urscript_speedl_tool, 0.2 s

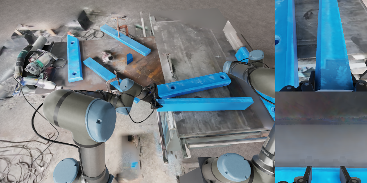R 848 963 729, 41 91 3, -8 0 100, 48. L 139 908 517, 71 71 2, 3 0 -100, 50. Camera 995, -1 83 56, 100 1 0

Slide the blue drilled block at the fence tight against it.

speedl(in_tool([0.033, 0.007, -0.041, -0.01, 0.02, 0.01]), a=5) # right
rq_move(116) # right
speedl(in_tool([0.000, 0.000, 0.000, 0.00, 0.00, 0.00]), a=5) # left
rq_move(224) # left
